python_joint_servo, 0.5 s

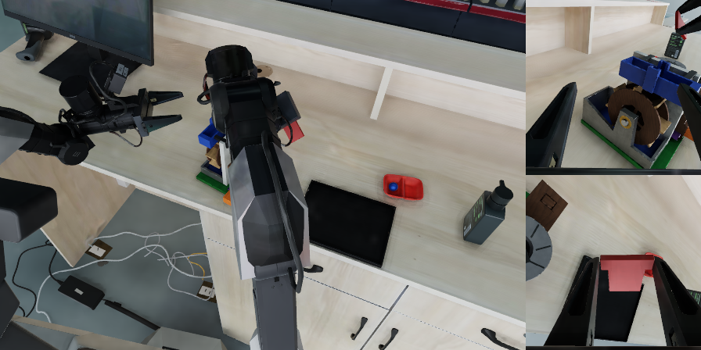R joints 25 112 -115 59 -38 -16, 402 -272 193, 69 -36 -63, 19 -75 64, 39. L joints -30 133 -81 -61 -41 -13, 438 -39 156, 32 -94 14, -94 -30 14, 80. Camera -140 -330 704, 62 11 -78, 20 -98 2
right.servo_j([0.434, 1.957, -2.015, 1.022, -0.658, -0.275])
right.gripper.move(0.039)
left.servo_j([-0.518, 2.325, -1.410, -1.058, -0.714, -0.235])
left.gripper.move(0.080)

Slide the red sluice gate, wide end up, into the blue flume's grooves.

right.servo_j([0.516, 1.958, -1.937, 0.836, -0.765, 0.248])
right.gripper.move(0.028)
left.servo_j([-0.444, 2.368, -1.382, -1.188, -0.863, -0.214])
